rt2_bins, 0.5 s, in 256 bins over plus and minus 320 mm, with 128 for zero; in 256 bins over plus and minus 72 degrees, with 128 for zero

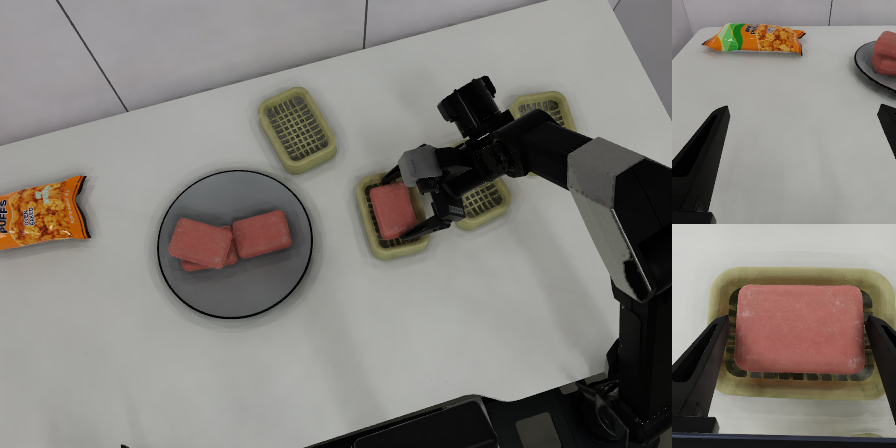R 354 -117 48, 0 76 -65, 100 -2 -2, 86. L 125 347 116, 100 2 -3, 2 -100 3, 96. Camera 75 59 905, 31 -9 -95, -28 -96 0

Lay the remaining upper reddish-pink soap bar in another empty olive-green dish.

0 130 159 146 137 129 111 48 128 128 128 128 128 128 0
